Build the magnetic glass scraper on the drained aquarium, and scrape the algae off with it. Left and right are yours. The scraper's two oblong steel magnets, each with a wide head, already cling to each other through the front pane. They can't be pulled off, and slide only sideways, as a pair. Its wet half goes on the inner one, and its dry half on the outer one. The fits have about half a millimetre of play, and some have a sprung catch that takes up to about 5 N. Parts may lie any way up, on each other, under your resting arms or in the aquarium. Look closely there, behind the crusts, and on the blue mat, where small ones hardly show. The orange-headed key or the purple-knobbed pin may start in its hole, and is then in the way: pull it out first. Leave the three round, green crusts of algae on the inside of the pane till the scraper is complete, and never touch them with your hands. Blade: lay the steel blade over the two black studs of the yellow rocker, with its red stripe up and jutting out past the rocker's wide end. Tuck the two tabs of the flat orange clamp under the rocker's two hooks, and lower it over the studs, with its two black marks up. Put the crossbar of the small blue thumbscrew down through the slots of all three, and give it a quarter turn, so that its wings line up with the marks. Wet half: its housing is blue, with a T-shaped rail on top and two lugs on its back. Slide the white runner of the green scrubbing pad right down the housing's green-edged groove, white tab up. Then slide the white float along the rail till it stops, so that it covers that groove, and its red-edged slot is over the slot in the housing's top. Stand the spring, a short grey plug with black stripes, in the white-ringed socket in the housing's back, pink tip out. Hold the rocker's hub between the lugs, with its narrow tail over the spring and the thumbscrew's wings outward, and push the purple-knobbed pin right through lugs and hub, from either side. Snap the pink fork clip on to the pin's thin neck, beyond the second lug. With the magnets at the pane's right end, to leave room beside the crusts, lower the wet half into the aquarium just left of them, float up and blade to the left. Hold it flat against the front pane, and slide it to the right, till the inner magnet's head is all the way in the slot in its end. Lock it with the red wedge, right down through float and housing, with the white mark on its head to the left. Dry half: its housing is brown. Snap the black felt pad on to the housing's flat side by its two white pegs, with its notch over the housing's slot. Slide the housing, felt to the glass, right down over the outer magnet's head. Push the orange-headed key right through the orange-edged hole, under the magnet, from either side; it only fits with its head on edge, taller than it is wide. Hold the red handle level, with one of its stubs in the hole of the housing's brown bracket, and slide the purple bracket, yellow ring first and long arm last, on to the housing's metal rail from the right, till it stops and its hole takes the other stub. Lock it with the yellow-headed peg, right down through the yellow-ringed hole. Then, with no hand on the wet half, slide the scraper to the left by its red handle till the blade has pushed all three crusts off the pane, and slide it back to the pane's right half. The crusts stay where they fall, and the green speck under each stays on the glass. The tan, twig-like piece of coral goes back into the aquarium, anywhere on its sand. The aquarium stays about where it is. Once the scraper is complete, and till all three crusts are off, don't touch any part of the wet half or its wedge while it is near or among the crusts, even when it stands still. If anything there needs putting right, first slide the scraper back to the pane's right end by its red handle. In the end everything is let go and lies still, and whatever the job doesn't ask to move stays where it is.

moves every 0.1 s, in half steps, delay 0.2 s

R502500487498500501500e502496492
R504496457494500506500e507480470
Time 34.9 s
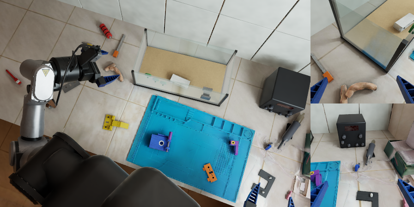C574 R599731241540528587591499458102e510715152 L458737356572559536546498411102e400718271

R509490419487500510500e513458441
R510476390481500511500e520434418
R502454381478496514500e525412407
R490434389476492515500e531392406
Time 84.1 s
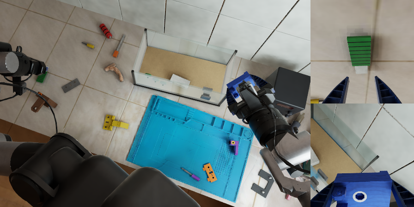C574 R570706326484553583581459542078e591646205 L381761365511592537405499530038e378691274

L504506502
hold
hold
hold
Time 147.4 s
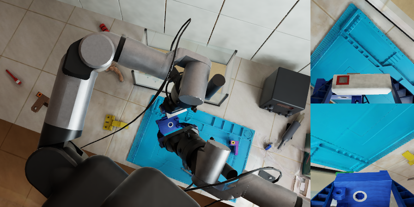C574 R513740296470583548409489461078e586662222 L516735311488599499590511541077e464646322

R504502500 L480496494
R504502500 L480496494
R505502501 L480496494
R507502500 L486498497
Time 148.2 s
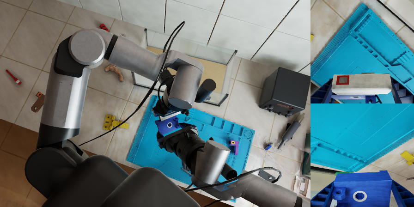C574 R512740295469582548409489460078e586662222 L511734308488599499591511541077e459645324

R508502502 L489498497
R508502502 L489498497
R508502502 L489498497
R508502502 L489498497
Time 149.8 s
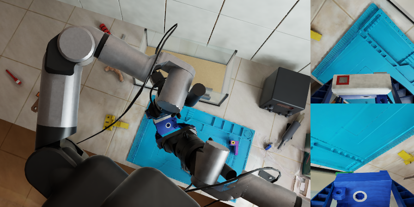C574 R511740295468582547409488459078e586662222 L506733306489599499590510541077e454643324

R518506503 L488500496
R519506505 L489500497
R519506505 L491500496
R519506505 L491500496
R519506505 L489500497
R519506505 L500502500
R519506505 L510504501500500500490
R515506502 L513504502
R511504503 L507504500500500500516
R505502501 L502502499500500500516
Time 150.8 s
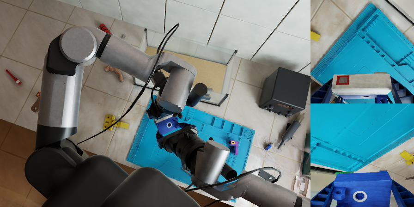C574 R513740295469582548409489460078e586662222 L507733307489599500591510541077e455643324

L500500500500500500513
R495498499
R495498499
R496498500
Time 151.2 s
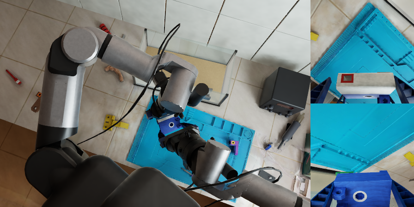C574 R514741296471583548408490462078e586662222 L508734307489599500591510541092e456643324

R496498500
R495498499 L509464488
R495496499 L519426474
L519444481
R496498500 L510482496
R496498500
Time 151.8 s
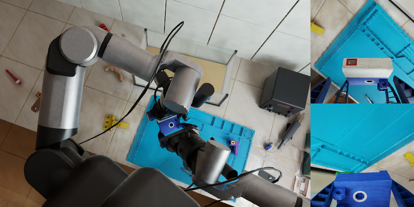C574 R514741296471583548408490462078e586662222 L510725304489599499591510541093e457640323

R496498500
R496498500
R496498500
R495498499
R495496499
R496498500
R496498500
R495498499
R495498499
R496498500
R496498500
R495498499
R495498499
R496498500
R496498500
R495498499
R495496499
R496498500
R496498500
R495498499
R495498499
R496498500
R496498500 L488476512e482490502
R495498499 L458422535e442470501
R495496499 L434382545e412456498
R496498500 L443402533e424466495
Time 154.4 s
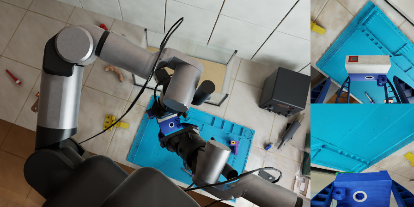C574 R514741296471583548408490462078e586662222 L506717307488599499591511541093e453637322

R496498500 L476456510e467486497
R495498499 L495492499
R496498500
R496498500
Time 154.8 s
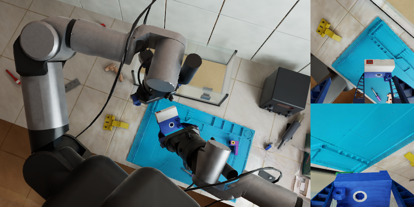C574 R514741296471583548408490462078e586662222 L499705311489599500590510541093e443632322

R496496500
R496496500
R496498500
R496498500
R496498500
R496496500
R496496500
R497498499
R497498499
R497498499
R497498499
R497498499
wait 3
Le500502500
L502504499497500499500e499506503
L502508496495502499500e499512505
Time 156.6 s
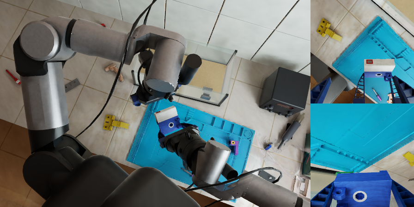C574 R514741295470583548408489461078e586662222 L498705311489599499591510541093e442633322

L504510495493502497500e495516508
L506512494492502495500e494522509
L506516494490504495500e491528512
L505520492487504494500e489534513
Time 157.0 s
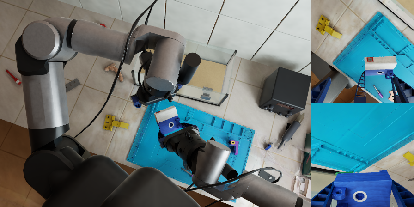C574 R514741295470583548408489461078e586662222 L499707310491599495592510539093e442636324

L505522492486502492500e485538514
L505522492485502491500e482540513
L503522493485502491500e480544513
L502524496484502489500e476548510
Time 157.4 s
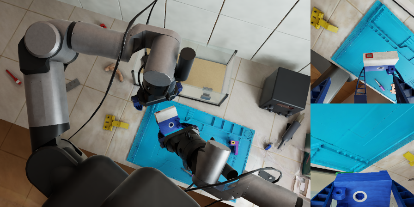C574 R514741296470583548408489461078e586662222 L500711307496599485593509534093e439644326

L501524497484500489500e472552508
L498526501485498488500e468552505
L496526505484498486500e463552501
L494526509484496486500e460554499
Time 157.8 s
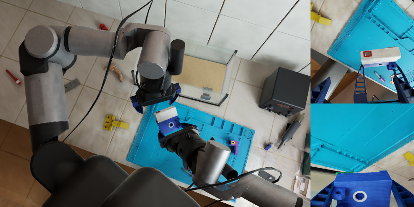C574 R514741296470583548408489461078e586662222 L501716306504596473595505532093e434654328

L489526513487492487500e455552495
L484526519489490486500e450550491
L477528524490490487500e447548486
L472530527491488489500e446544481
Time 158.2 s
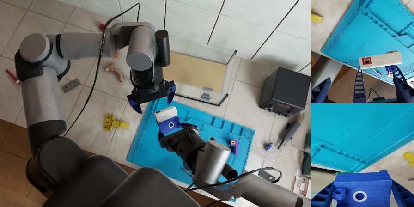C574 R514741296470583548408489461078e586662222 L499721308515592464594498535093e425664327

L466530533494486490500e441538477
L457530538496486490500e438532472
L450530540500484493500e439528469
L443530542501482495500e439522465
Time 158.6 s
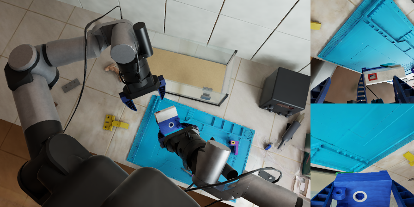C574 R514741296470583548408489461078e586662222 L492727314526589461591492542093e413672323

L437530543502484496500e439514462
L428530544506484499500e441508461
L421528544508484502500e442502458
L415526541509486504500e446494458
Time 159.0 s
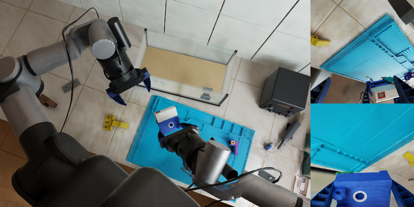C574 R514741296470583548408489461078e586662222 L480733323533588467585487551093e401676315

L412522540510488505500e450488460
L408518538511488510500e454484460
L407514536512490512500e458478462
L405510532512492512500e463474462
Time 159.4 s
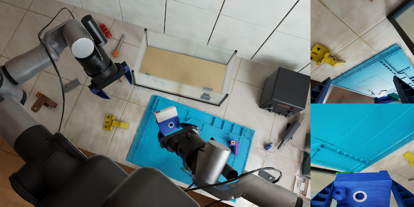C574 R514741296470583548408489461078e586662222 L462738331532592476581486557093e390674307

L406508530513494513500e465472463
L406504527513494513500e470468467
L411498524511496514500e474466469
L415494522510498517500e480466475
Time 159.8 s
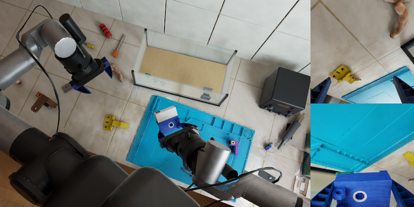C574 R514741296470583548408489461078e586662222 L444739337526596486580487559093e383669299

L421492520510500517500e484466477
L426490517509500515500e486466478
L433488513509502515500e489468481
L439488512508502514500e492470484
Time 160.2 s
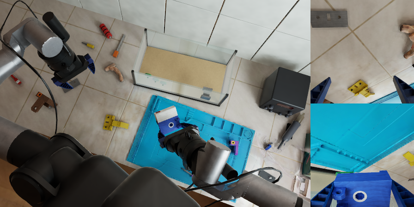C574 R514741296470583548408489461078e586662222 L428738341515599493581492558093e379662294

L448488511506504513500e495472489
L452488510506504513500e498476492
L460488511505502511500e498478492
L467490508504502510500e499482494
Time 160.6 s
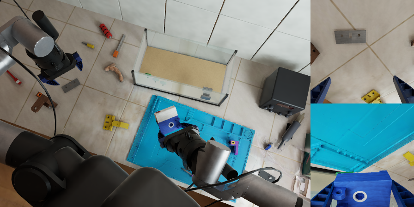C574 R514741296470583548408489461078e586662222 L417735343506600498583496556093e378657291

L476490507504502507500e500486496
L482492504503502505500e500490496
L488496503e500494500
L495500503e501498502
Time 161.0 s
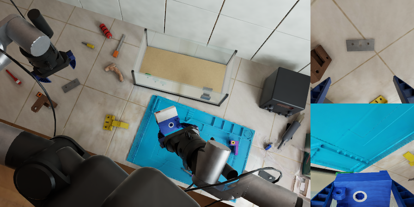C574 R514741296470583548408489461078e586662222 L411733344501600500584499554093e378654290

hold
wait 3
L501506502e502500503
L504526502e504502510
L507552503e507504515
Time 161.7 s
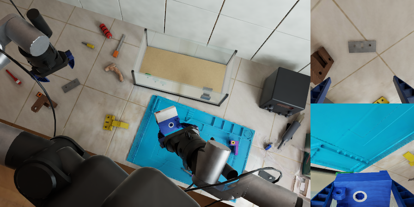C574 R514741296470583548408489461078e586662222 L411734344501600500584499554093e378654290

L505570501e510506520
L503576498e512506523
L497576495e511506522
L491570494e511504519
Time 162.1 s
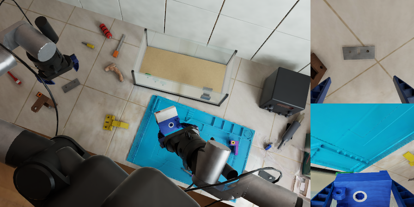C574 R514741296470583548408489461078e586662222 L413747345501600501584499554093e379654293

L489554493e509504515
L492532495e506502510
L496512498e503500505
hold
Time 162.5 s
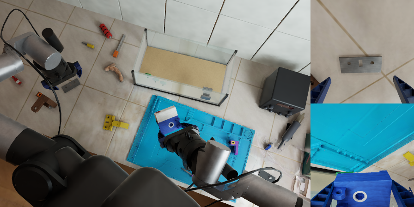C574 R514741296470583548408489461078e586662222 L411758344501600500584499554093e381655296

hold
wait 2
R500464500
R500430500
R500444507
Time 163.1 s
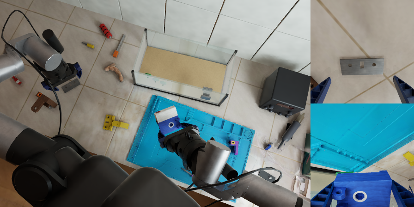C574 R514739295470583546408488462078e586660221 L411758344501600500584500554093e381655297

R501482506
hold
hold
R502502499497502499490e498498501
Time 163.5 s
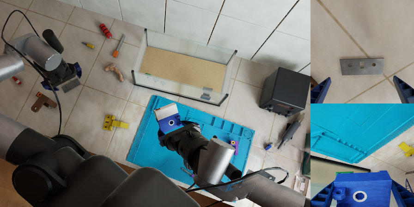C574 R514732296470583548408489461078e586655221 L411758344501600500584500554093e381655297

R502504499497504502490e498498504
R502506499493510504490e498500504
R502512496490514506490e497500507
R501512497488518507490e495500510
R501516495485524509490e493500511
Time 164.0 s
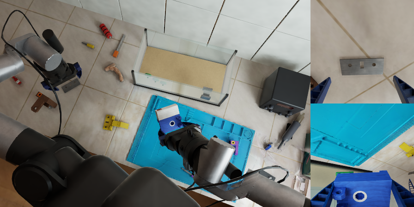C574 R514733295471584546406485468078e586655222 L411758344501600500584500554093e381655297

R503518493483528510490e494500513
R505522492483530510490e494500513
R505522492481532511490e492500514
R504524488478536511490e491500515
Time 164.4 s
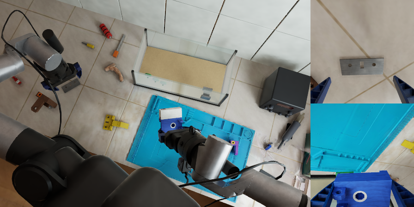C574 R515737294473587541404474490078e585655224 L411758344501600500584500554093e381655297

R507524489478540511490e490500518
R506526487477542512490e488500519
R508526486476544510490e488500519
R508526486476546507490e486502520
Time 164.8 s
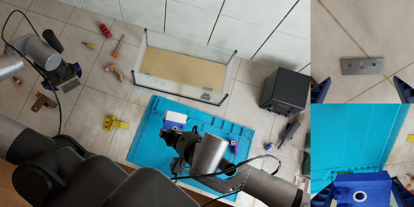C574 R516742291476591534409466524078e583656227 L411758344501600500584500554093e381655297

R507526484476548507490e486502520
R507524484476550507490e486500520
R508524483478550506490e485498518
R510524482480550505490e487498517
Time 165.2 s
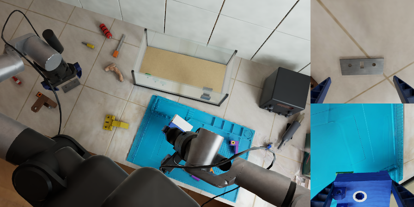C574 R518747287481595525428469561078e580656231 L411758344501600500584500554093e381655297

R511522479479550504490e485500518
R509520480479550501490e485500518
R508518483481548500490e484500519
R508518483483546499490e484500517
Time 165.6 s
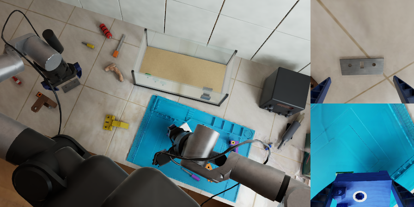C574 R520751283486597517458478588078e578656234 L411758344501600500584500554093e381655297

R510516482485546498490e486498516
R509514480485544498490e488498515
R510514482486542497490e487500513
R508512486490540495490e487500513
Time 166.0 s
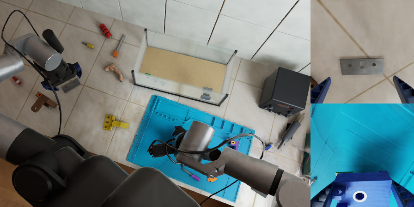C574 R522754279490599509492490599078e575656238 L411758344501600500584500554093e381655297

R508510486490536495490e488500512
R506508487491530496490e490498511
R507508489492526495490e491498508
R505506490494522494490e491500508
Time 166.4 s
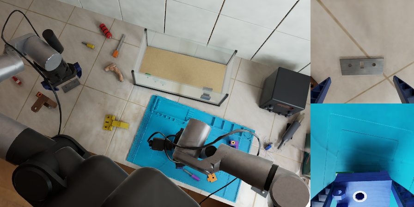C574 R523757276495600504519497598078e573656240 L411758344501600500584500554093e381655297

R505504492495518496490e494500506
R503502493496514498490e495498503
R502502496499508498490e497498502
Re498500501
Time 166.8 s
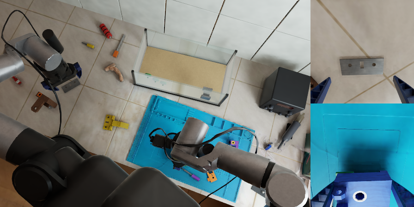C574 R524757274498600501533500594078e571656241 L411758344501600500584500554093e381655297

hold
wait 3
R500506500
R500510500
R500510500
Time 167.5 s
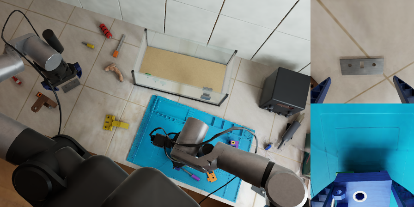C574 R524758274498600501534500594078e571656241 L411758344501600500584500554093e381655297

R500510500
R500512500
R500510500
R500508500
